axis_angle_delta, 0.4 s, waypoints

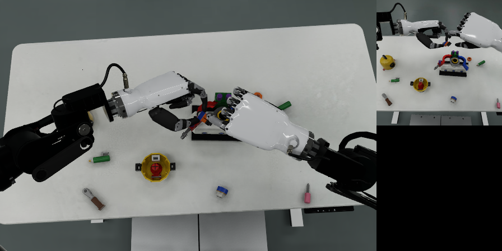R 368 -28 335, 17 66 -73, 19 70 68, 31, tips -42 124 188, -45 174 205, -49 122 151, -69 128 142, -89 134 133. L 385 0 306, -39 -82 -42, 76 -54 36, 18, tips 37 101 197, 41 155 210, 44 111 155, 65 115 148, 87 119 142. Camera 158 27 959, 30 0 -95, 0 -100 0

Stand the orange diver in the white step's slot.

right position: 0.4 2.1 -2.4; rotation: 0.83 0.18 -0.53 0.8; gripper: 2.8; thumb: 0.0 0.0 0.0; index: 0.0 0.1 0.0; middle: 0.0 0.0 0.0; ring: 0.0 0.0 0.0; little: 0.0 0.0 0.0
left position: 0.0 0.0 0.0; rotation: 0.79 -0.45 0.42 0.1; gripper: 0.0; thumb: 0.0 0.0 0.0; index: 0.0 0.0 0.0
